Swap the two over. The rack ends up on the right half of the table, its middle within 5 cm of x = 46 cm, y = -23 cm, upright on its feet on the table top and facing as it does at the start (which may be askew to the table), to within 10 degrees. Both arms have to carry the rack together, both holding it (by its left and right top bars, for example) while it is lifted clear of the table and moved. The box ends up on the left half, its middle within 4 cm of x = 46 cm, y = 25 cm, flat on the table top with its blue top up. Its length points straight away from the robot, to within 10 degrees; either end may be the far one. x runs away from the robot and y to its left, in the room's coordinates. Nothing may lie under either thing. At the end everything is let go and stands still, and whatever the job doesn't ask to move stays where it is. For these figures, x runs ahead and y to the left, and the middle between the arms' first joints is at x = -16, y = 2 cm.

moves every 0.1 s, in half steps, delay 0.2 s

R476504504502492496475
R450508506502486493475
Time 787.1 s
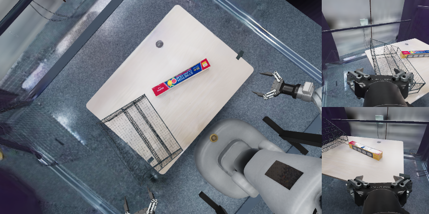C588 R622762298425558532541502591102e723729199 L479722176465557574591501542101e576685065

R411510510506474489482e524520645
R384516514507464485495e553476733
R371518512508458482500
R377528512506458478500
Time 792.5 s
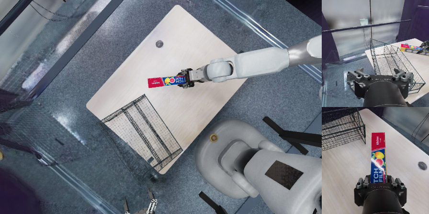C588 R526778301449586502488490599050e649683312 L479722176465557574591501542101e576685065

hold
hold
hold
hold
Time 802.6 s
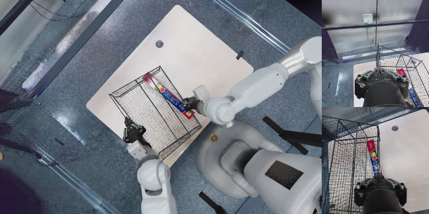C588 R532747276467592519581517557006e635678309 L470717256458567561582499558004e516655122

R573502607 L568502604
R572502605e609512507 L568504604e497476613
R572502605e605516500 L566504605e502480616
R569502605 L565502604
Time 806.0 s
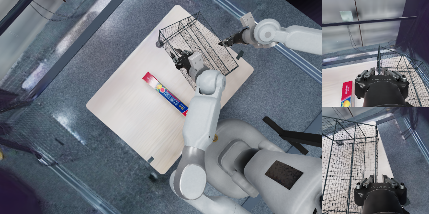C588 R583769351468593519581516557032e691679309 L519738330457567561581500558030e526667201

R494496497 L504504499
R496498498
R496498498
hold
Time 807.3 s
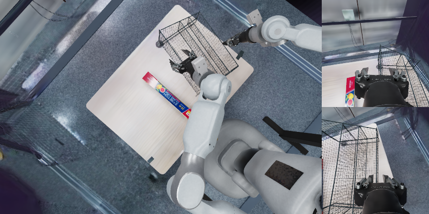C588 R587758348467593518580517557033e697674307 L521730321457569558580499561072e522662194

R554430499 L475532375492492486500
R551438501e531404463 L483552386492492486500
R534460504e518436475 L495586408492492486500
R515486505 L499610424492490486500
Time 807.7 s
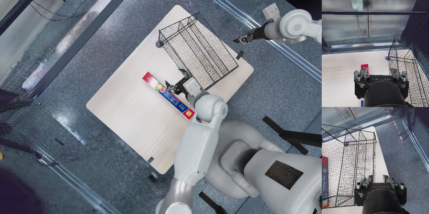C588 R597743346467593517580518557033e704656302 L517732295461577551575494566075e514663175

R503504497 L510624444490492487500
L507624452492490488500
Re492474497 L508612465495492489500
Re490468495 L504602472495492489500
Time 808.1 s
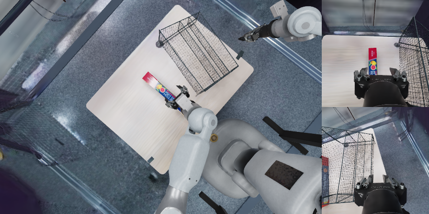C588 R599741347467593519580517557033e705649300 L517752283465583544569491571075e511671167

L498574483497494494500
L497556489
L500524497
Re493476496 L500508500e501492507
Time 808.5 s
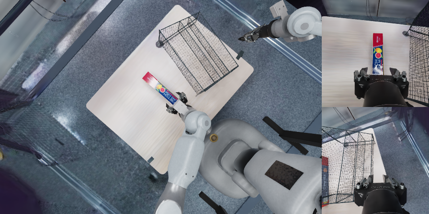C588 R599742347467593519580517557033e704646299 L518772277469586540566489575075e511679167

Re492476497 L498496504e501486507
hold
hold
hold
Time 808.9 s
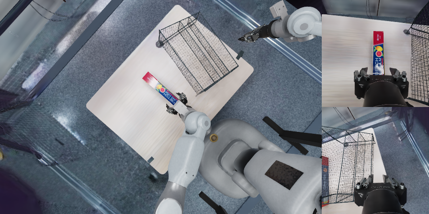C588 R599742347467593518580517557033e703644299 L519774277469586540566489575075e511679167

hold
hold
hold
hold
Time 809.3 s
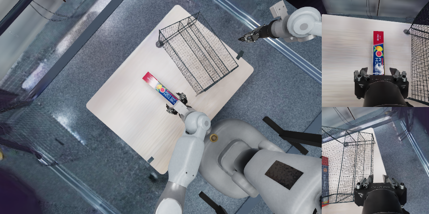C588 R599742347467593518580517557033e703644299 L519774277469586540566489575075e511679168

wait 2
L491520508
L485538517
L478560521
L474566525e513516540
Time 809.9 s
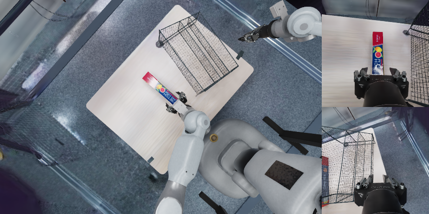C588 R599742347467593518580517557033e703644299 L518775279469586541566488574075e512680169

L474562522e513508540
L474550519
L484528509
L493512501
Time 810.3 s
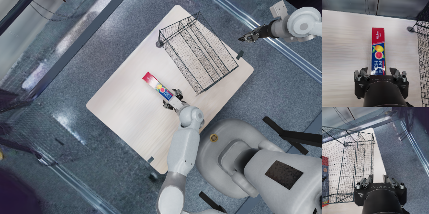C588 R599742347467593518580517557033e703644299 L514787284469586541566488574075e514683175

hold
hold
hold
hold
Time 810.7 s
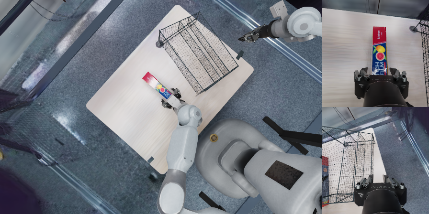C588 R599742347467593518580517557033e703644299 L512790285468586540565489575075e514684177

L500500500500500500460
L500500500500500500460
L500500500500500500460
L501502499500500500460
L501502499500500500460
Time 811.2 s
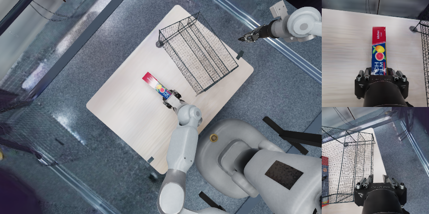C588 R599742347467593518580517557033e703644299 L512790285468586540565489575050e514684177

L501502499500500500460
L501486499
L501470499
L496442498
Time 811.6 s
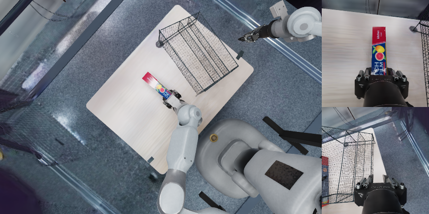C588 R599742347467593518580517557033e703644299 L512789285468586540565489575050e514683176

L489420500500500500490e492446488
L480434491e491450481
L474456481
L484486480
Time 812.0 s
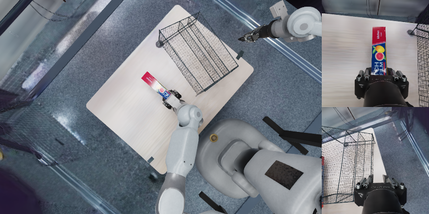C588 R599742347467593518580517557033e703644299 L511779284469586540566489575050e513678175

L494490497
L503492506
L501492504
L501492504
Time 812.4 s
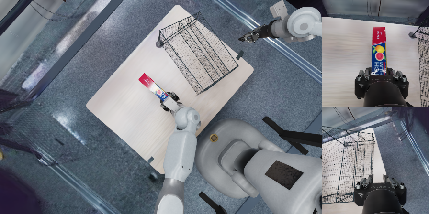C588 R599742347467593518580517557033e703644299 L509777281469587539565490575050e512675171

L500494503
L499496501
hold
hold
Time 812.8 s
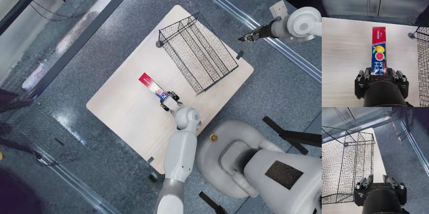C588 R599742347467593518580517557033e703644299 L509776281469586540566490575050e512674171

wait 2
L483498485499498501490
L467496471
L438500443
L420502424497500503490
L408504411
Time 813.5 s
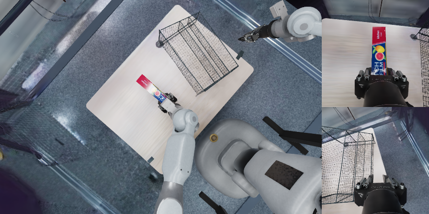C588 R599742347467593518580517557033e703644299 L505775277468586539565490575050e511673167

L410502414
L409504410499500501490
L408504411497498503490
L426530430
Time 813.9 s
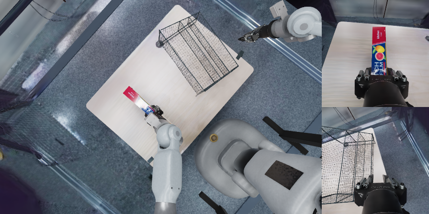C588 R599742347467593518580517557033e703644299 L487775261467586538566491575050e509671151

L441554446
L471566467
L484558483
L496540498
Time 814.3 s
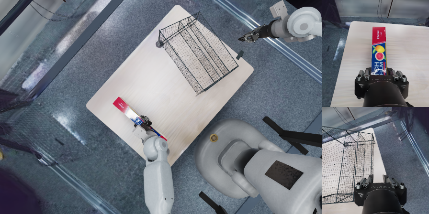C588 R599742347467593518580517557033e703644299 L474782248466586538565492575050e509672142

L499532499
L496518498
L496508498
L497504497
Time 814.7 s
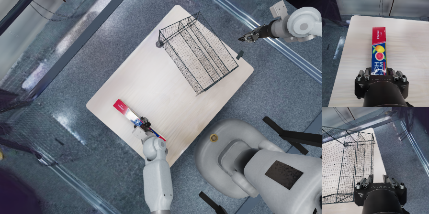C588 R599742347467593518580517557033e703644299 L473789247466586537565493576050e509676144

L499504499
L499504499
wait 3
L500502497499500501526
L500502497499500501526
L501502499499500501522
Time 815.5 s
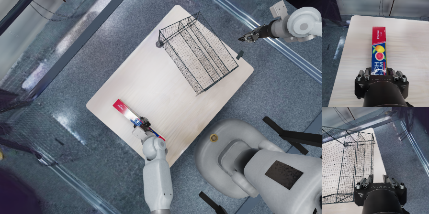C588 R599742347467593518580517557033e703644299 L472790247466586537565493576051e509676144

L503502500500500500507
hold
hold
hold
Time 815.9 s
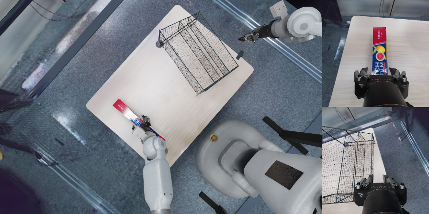C588 R599742347467593518580517557033e703644299 L472790247465586537565493576074e509675143

L509482492
L516464482
L525434474
L536420468
L539416471
L539424471
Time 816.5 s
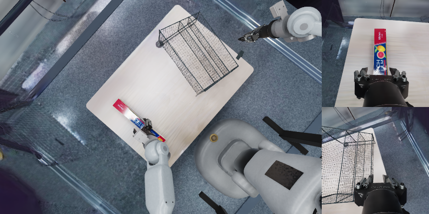C588 R599742347467593518580517557033e703644299 L475781243465586536565494576074e510671138

L532440478
L523454484
L514476492
L504490499
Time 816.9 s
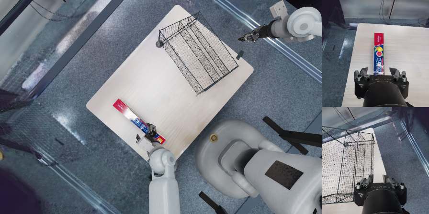C588 R599742347467593518580517557033e703644299 L481767237465586537565494576074e512666128

hold
hold
hold
hold
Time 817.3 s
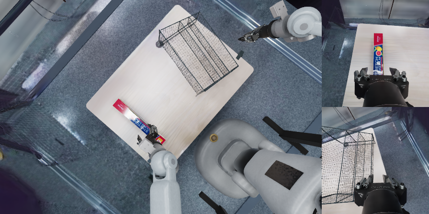C588 R599742347467593518580517557033e703644299 L482765237465586537565494576074e513665126

hold
hold
hold
hold
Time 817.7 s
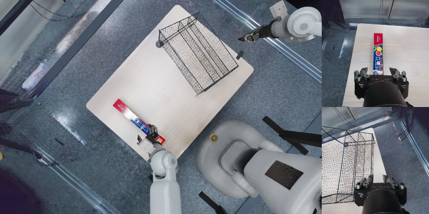C588 R599742347467593518580517557033e703644299 L483765237465586537565494576074e513665126

hold
hold
hold
hold
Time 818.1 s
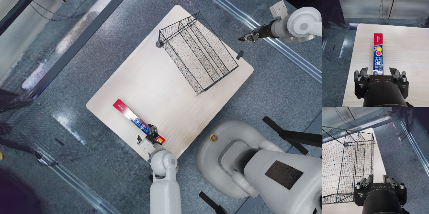C588 R599742347467593518580517557033e703644299 L483765237465586537565494576074e513665126

hold
